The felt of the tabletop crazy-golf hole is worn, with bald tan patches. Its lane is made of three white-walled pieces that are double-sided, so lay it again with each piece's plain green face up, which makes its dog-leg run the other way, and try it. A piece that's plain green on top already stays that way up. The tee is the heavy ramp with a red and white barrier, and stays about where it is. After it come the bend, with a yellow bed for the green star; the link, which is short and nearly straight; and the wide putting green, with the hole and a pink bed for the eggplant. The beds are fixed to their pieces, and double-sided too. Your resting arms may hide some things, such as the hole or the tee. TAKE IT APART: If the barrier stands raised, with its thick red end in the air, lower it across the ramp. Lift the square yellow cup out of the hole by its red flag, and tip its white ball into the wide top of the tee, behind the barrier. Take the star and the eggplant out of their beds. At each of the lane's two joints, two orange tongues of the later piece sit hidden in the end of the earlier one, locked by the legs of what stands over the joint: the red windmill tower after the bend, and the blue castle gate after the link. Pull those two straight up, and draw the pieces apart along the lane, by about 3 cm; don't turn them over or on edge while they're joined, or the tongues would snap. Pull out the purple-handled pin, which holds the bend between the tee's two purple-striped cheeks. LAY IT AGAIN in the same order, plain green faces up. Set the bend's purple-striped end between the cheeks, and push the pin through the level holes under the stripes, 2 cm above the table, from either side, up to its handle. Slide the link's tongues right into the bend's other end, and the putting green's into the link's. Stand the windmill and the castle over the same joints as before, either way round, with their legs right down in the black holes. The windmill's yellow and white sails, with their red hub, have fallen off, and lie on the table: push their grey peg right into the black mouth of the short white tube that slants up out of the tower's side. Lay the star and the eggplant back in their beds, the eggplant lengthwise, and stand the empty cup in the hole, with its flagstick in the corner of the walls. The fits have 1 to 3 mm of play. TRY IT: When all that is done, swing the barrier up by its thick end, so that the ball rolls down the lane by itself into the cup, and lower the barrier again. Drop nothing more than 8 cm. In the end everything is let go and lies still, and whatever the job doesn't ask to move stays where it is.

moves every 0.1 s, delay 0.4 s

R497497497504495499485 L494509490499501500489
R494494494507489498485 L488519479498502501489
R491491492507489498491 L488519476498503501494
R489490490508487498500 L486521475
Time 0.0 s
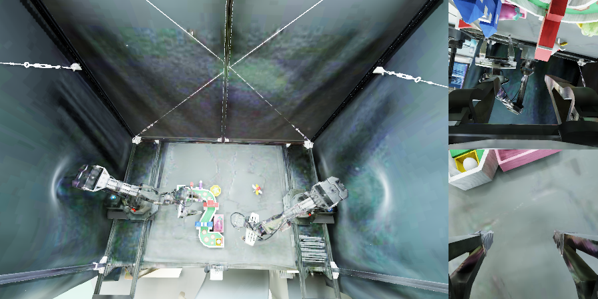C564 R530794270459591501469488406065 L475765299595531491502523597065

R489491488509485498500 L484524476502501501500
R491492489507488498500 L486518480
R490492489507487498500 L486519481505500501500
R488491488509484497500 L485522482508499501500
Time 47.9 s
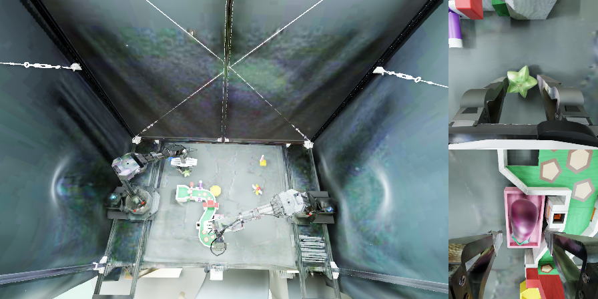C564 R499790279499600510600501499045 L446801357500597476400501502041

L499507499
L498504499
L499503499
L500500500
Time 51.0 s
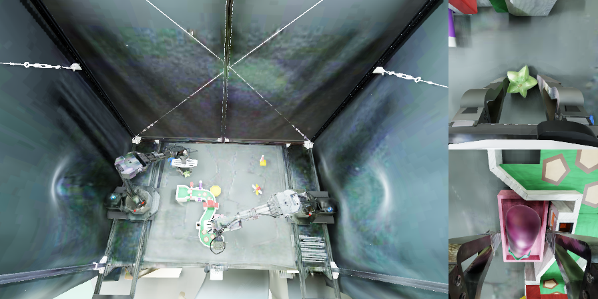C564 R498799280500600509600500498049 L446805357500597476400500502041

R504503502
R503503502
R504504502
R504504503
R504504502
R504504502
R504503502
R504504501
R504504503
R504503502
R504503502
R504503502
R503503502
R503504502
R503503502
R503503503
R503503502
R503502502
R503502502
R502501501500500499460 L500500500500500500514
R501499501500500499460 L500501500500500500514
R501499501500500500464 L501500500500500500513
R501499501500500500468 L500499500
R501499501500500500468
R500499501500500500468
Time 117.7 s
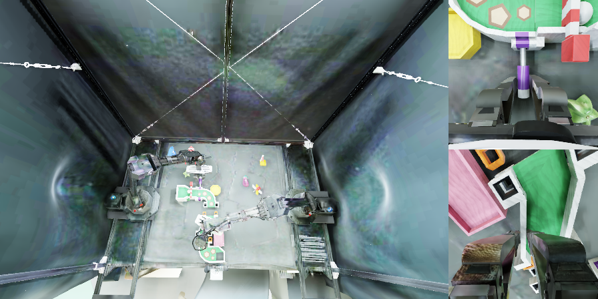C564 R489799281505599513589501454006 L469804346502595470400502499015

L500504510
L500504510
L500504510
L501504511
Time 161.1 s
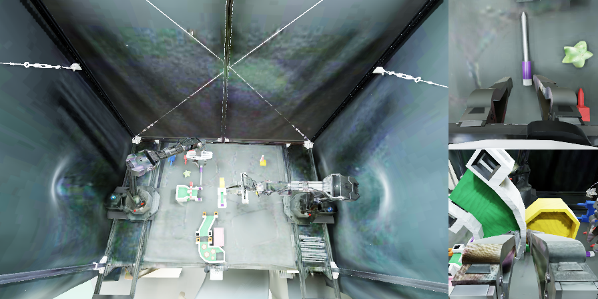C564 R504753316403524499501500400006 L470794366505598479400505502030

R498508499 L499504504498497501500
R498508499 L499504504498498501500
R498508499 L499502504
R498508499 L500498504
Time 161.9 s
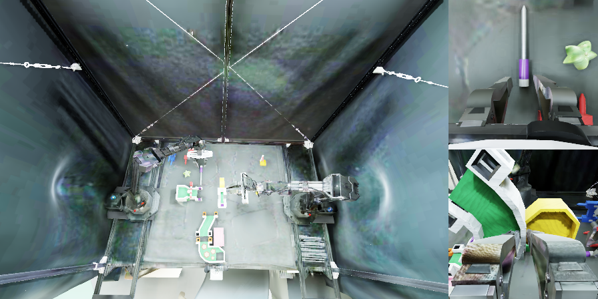C564 R504753316403524499501500400006 L470799367502596471400501496030

R499504499 L500495503
R500503499 L500495503
R500503499 L500496503
R500503499 L500496503
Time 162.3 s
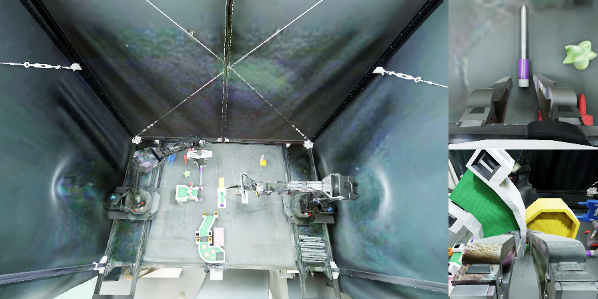C564 R504754316403525499501499400006 L470800367502596471400501496030

R500504499 L501495503
R500503499 L500496501
R500504499 L501497501
R499503499 L501497501
R500503499 L500497501
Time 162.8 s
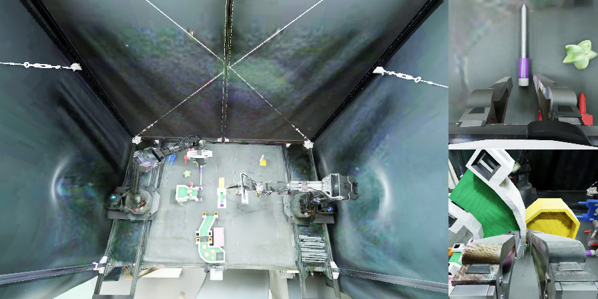C564 R504754316403525499501499400006 L470799368502596471400501496030

R499503498 L501497501
R499503499 L500497501
R500504499 L500497501
R500504499 L500497501
R499503499 L501497501
R500503499 L500498501
R500503499 L500498501
R499503499 L501498500
R499503499 L501497500
R499503499 L500497501
R500504499 L500497501
R497505500494503496494 L500498500
R495507501488507493494 L500498501
R493508501484510491494 L500498501
R493506500484511491494 L500498501
R493506500483511491494 L500498501
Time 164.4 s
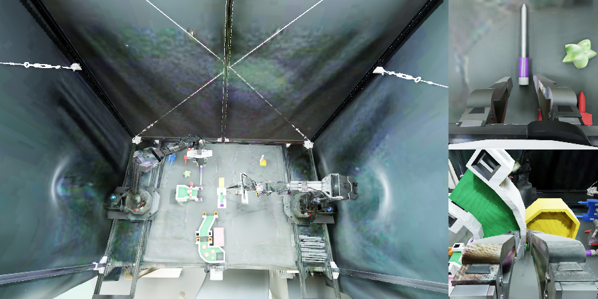C564 R504755316403526499500498400006 L470799368502596471400501496030

R494506501483511491494 L500498501
R493505501484511492494
R493506501484511492494
R494507500484511492494 L501498500
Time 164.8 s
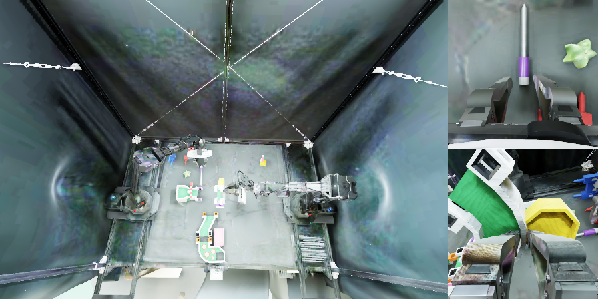C564 R503758317407536505487481403006 L470799368502596471400501496030

R494506500484512492494
R493505500485512492494 L501498500
R493505500486512493494
R493504500487512493494
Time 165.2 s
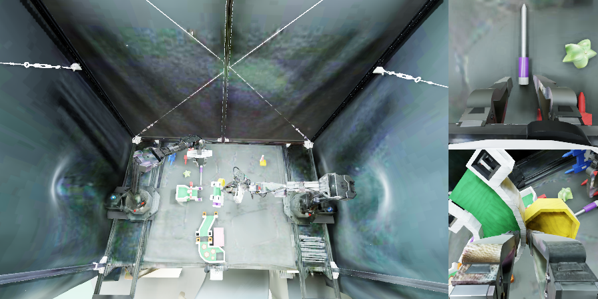C564 R501760318412546510471463412006 L470799368502596471400501496030

R493504499487512493494
R493505499487513493494
R493505499487514494494
R494505499487514493494
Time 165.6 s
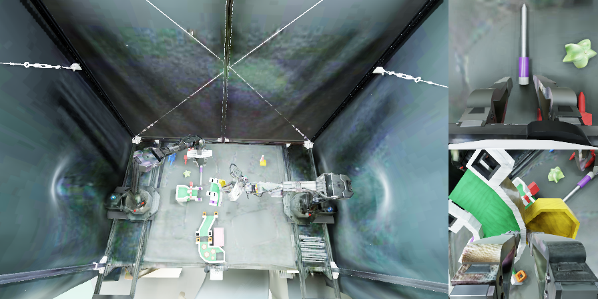C564 R500763319418556513453449427006 L470799368502596471400501496030

R494504499488513494494
R493504499488514494494
R493505499488514494494
R494505500488514494494
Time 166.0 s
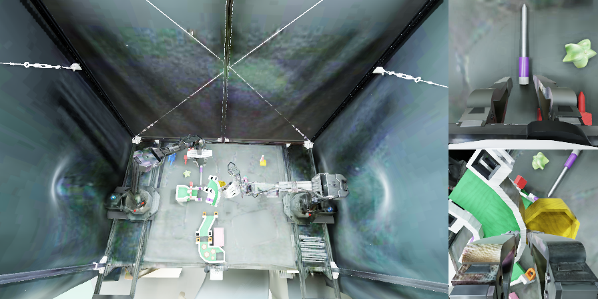C564 R498766320426566516437442447006 L470799368502596471400501496030

R494505501487514493494
R494504503487515493494
R495503505487515494494
R495504505487515494494
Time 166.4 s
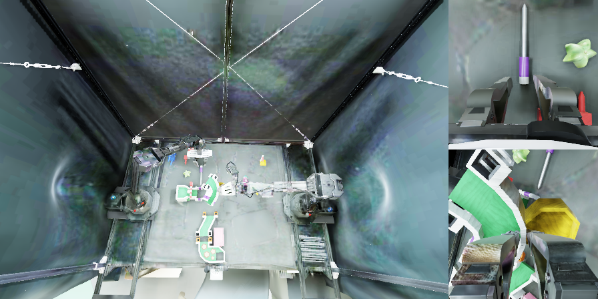C564 R496769320435574517425441470006 L470799368502596471400501496030

R495503506487515493494
R495504506487516493494
R495503505488515493495
R495502506488515493495
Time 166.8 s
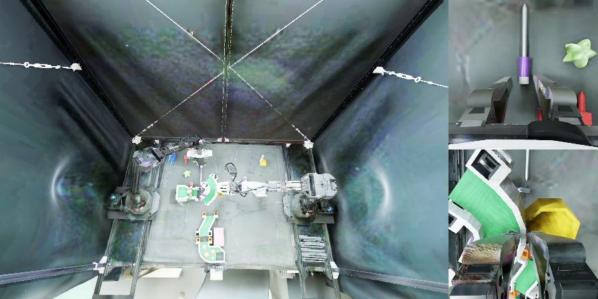C564 R495771319444581514417444494006 L470799368502596471400501496030

R495503506488515492495
R495503505487515492495
R495503505487515492495
R495502505487515491494
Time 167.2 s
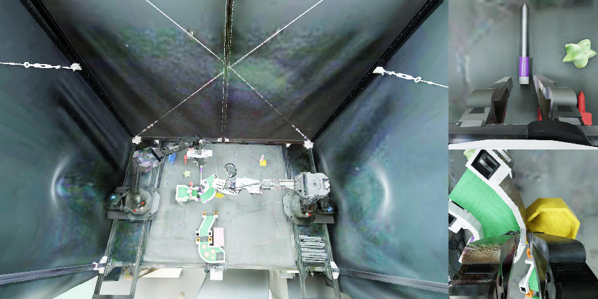C564 R493774320454588510414453519006 L470799368502596471400501496030

R495503506488514491494
R495501505488514491495
R495501505488514490495
R496501505488514489495
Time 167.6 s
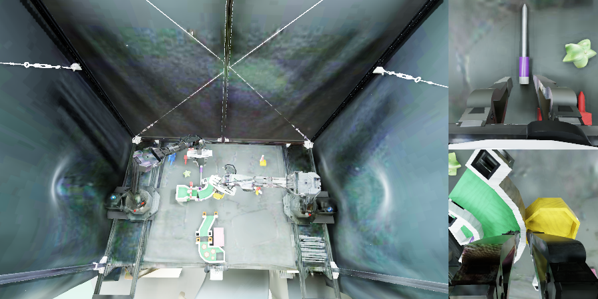C564 R491777320464593502415467542006 L470799368502596471400501496030

R496502505488514489495
R498503505492510493494
R500504504496505496495
R500504504498502498495
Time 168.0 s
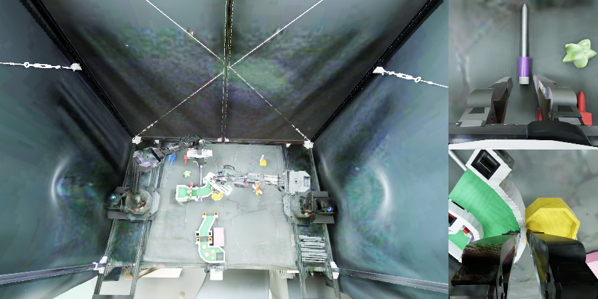C564 R489780321475597492421485560006 L470799368502596471400501496030

R500504503
R501503504499502500495
R501502504
R502504505499502499495
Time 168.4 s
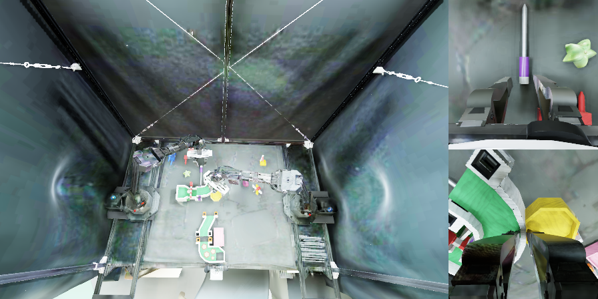C564 R488783321483597485427497568006 L470799368502596471400501496030

R503503503
R504501504
R504498504
R504498504
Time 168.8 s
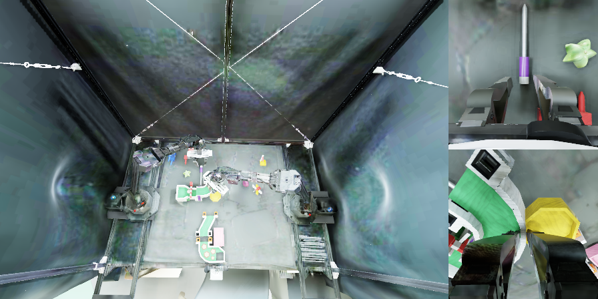C564 R487785321482597484428498569006 L470799368502596471400501496030

R504497504
R503497503
R503497503
R503497503
R503497503
R503497502
R502497503
R502498502
R503497502
R502497503
R503497503
R502497502
R502496502
R502497502
R502497502
R502497502
R502496502
R502497502
R502496502
R502498502
R502496501
R502496501
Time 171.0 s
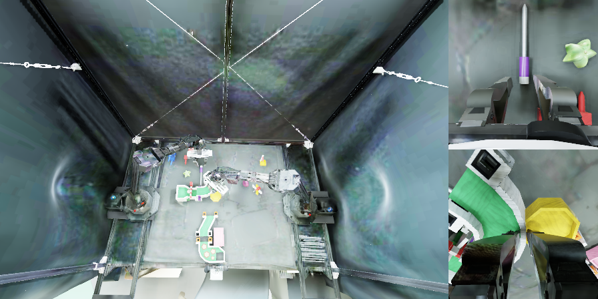C564 R488787321483597483428500569006 L470799368502596471400501496030

R502500501
R502502502
R502506503
R501506502501499501494
R501507502
R502508501
R501507501
R502509501
R502509501
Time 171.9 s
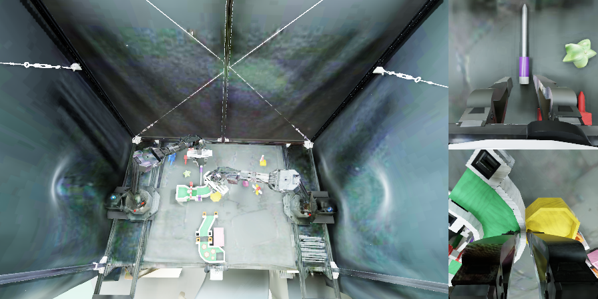C564 R488789322483597484428499570006 L470799368502596471400501496030

R501509501
R502509500
R501508500
R501508500
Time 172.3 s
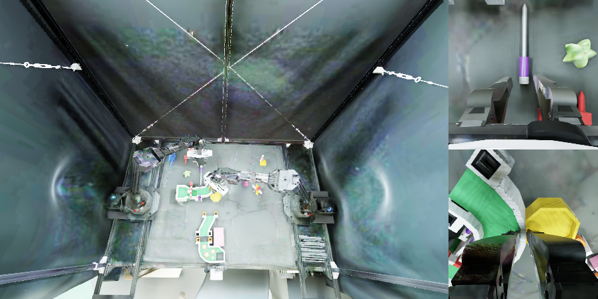C564 R488791322482597484428498570006 L470799368502596471400501496030

R502509500
R502509500
R501509500
R501509500
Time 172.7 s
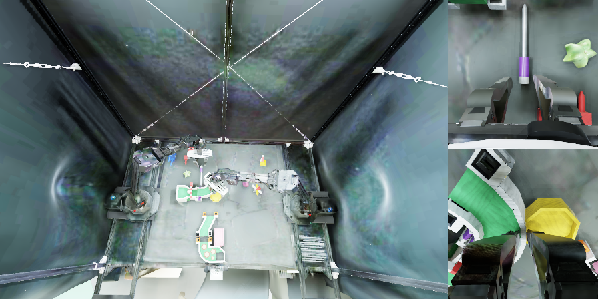C564 R488794322482597484428498570006 L470799368502596471400501496030

R501508500
R502508500
R499505500
R496504500
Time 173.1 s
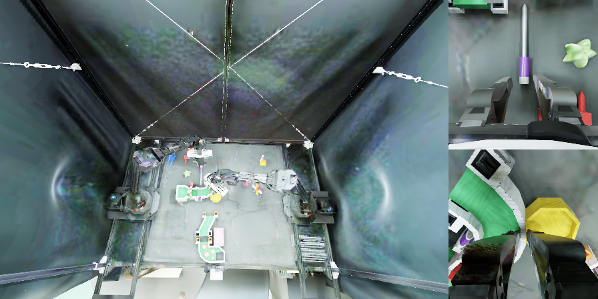C564 R488797322482597484428498570006 L470799368502596471400501496030

R493502499
R492499499
R494499499
R496500500
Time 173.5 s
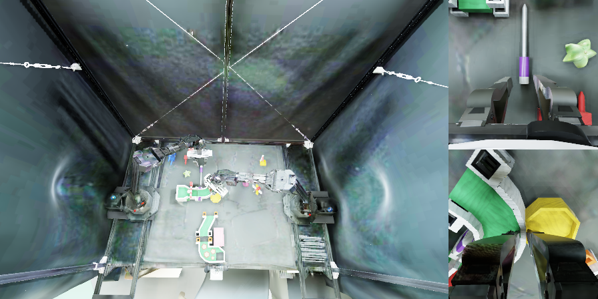C564 R488800322483597484428499570006 L470799368502596471400501496030

R500500500500500500494
R500500500
hold
hold
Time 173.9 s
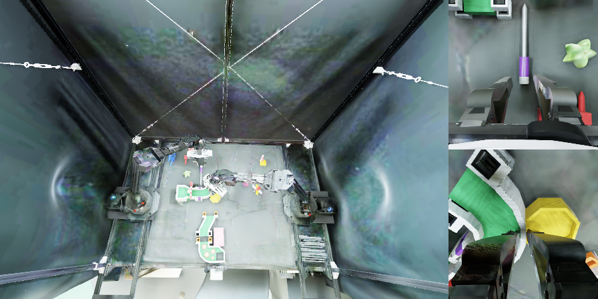C564 R487801322484597484428500570006 L470799368502596471400501496030

L500503498
L499506497
L499508495
L499509494499501501500
L499509494
L500511493
L499512492
L500514492
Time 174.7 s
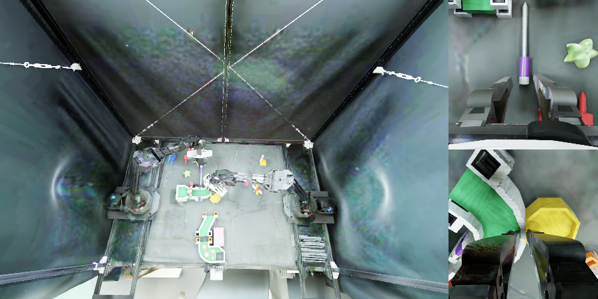C564 R487801322484597484428500570006 L470800368503596472400502495030

L499515492498502502500
L499516492498502502500
L498517492498502502500
L498517492498501502500
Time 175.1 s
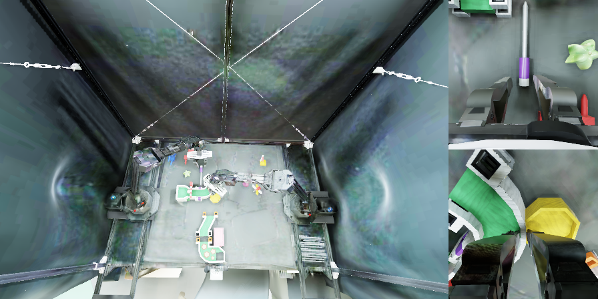C564 R487801322484597484428500570006 L470801368503596472400502495030

L499515492498501502500
L498512493498501502500
L498511493498501502500
L498509494
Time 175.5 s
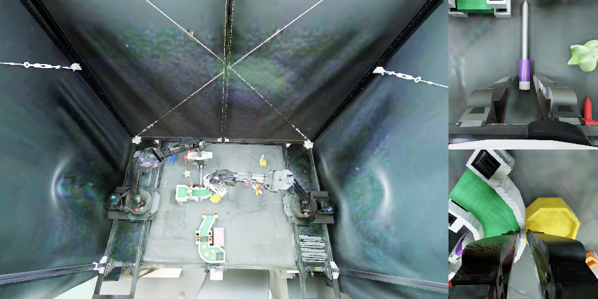C564 R487801322484597484428500570006 L470803367503596472400502496030

L498509494
L498509495498501502500
L498509495498501502500
L498508495
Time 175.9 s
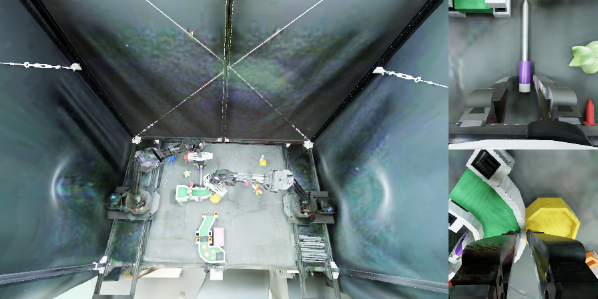C564 R487801322484597484428500570006 L470805366503596472400502496030

L498508495
L498508495
L498508495
L498508495
L498506495
L499504497
L499503498
L499502499
L499502499
L499502498
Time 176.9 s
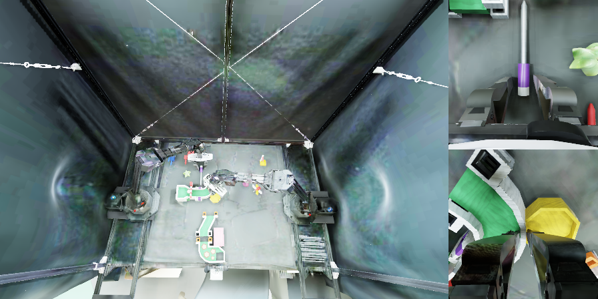C564 R487801322484597484428500570006 L470806366502596471400501496030

L500502499
hold
L500502498
hold
L499502499
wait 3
R499500500500500500519 L500500500500500500470
R499499499500500500519 L500499500500500500470
R500499500500500500514 L500499500500500500483
L500499500500500500486
R501490502 L500499500500500500486
R502483504501500500500 L500499500500500500486
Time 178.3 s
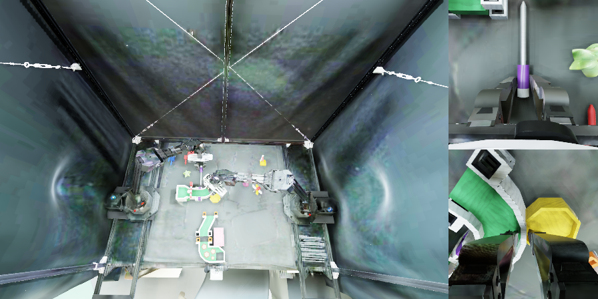C564 R487801322484597484428500570016 L470806365502596470400501496016

R502472505502500500500 L500495503
R500461504503498501500 L501490506501499499490
R496464499508493503500 L500489503498500499490
R492474495512487504500 L500488500495502499490
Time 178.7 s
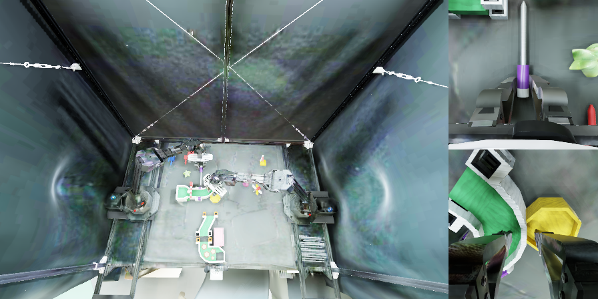C564 R487801322484597483428500570023 L470806365502596470400501496015

R490483490515484503500 L501490501496501499490
R489486486516482503500 L501493504
R489488488516482503500 L501496506
R489490491516482503500 L500497506
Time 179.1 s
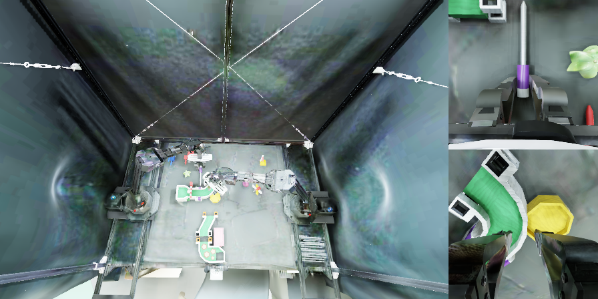C564 R487795324485598487426497567023 L469805364500595468400500498015

R489490493515483503500 L501497507
R489491492515483502500 L501497506
R489493491515482502500 L501497507
R490495491515482501500 L500497507
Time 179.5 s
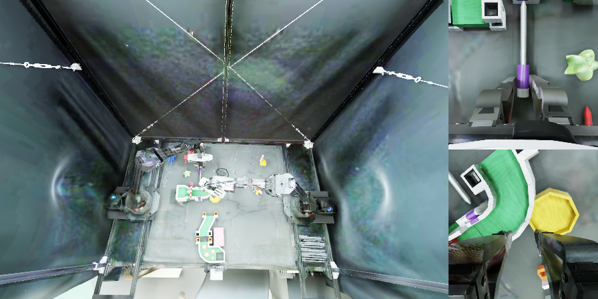C564 R484793320484599502414485549023 L469804363500594465400499499015

R491497491515482501500 L500497506
R491497492515482501500 L501497506
R492497493515482501500 L501498506
R493499491515481500500 L501497506
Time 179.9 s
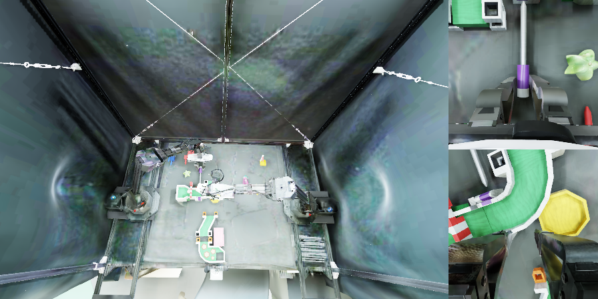C564 R481792318481597515407477528023 L469804363500594465400499499015

R494500492515481499500 L501497506
R494500491515482499500 L500498506
R493499491514482500500 L501497506
R493500491514481500500 L501497507
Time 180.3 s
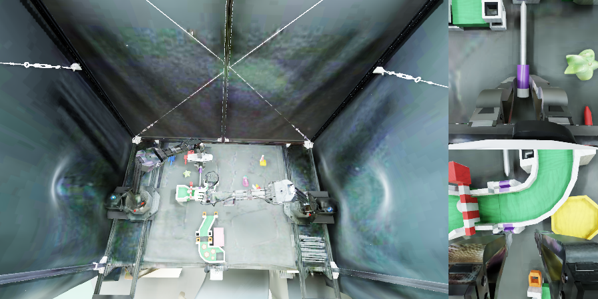C564 R477791316475593526404473503023 L469804363500594465400500499015

R493499492514481500500 L501498506
R493500492515481499500 L501497506
R493500492515481500500 L501497506
R492500491514481500500 L501497506
